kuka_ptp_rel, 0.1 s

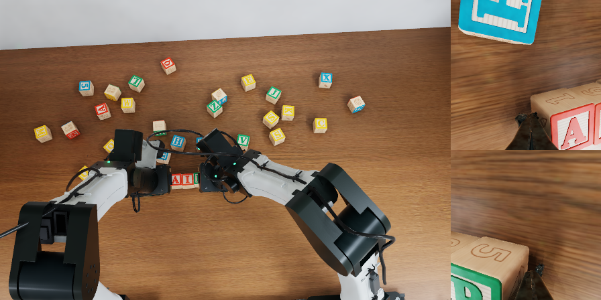R joints 40 118 66 -16 -9 39, 316 54 14, 18 37 -91, 8 -93 -36, 0. L joints -6 102 47 -21 20 -7, 315 159 18, 20 -36 -91, -5 -93 36, 0. Camera 36 15 924, 37 -1 -93, -5 -100 -1

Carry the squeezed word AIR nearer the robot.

R: PTP_REL {A1 0.07, A2 -1.40, A3 1.00, A4 -2.60, A5 0.00, A6 0.05}
L: PTP_REL {A1 0.05, A2 -1.41, A3 0.84, A4 -2.61, A5 -0.03, A6 0.01}
